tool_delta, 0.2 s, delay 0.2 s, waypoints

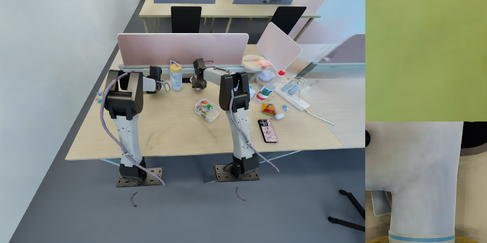R 123 563 656, 2 83 56, 100 0 -4, 32. L -226 522 608, -47 56 68, 4 78 -62, 49. Camera 586, 1 86 52, 100 -2 0

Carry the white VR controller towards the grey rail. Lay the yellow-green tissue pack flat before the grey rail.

R498499503499500500468 L499493505502499498498
